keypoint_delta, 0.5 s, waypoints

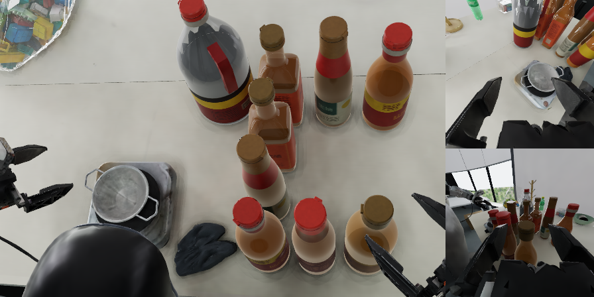R 80 579 148, -63 5 78, 78 2 63, 66. L -395 672 283, 66 56 50, 64 -7 -76, 81. Camera 840, -18 90 39, 98 19 0

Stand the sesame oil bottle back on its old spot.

R499480494509498512506499501 L500500500503500496498501503
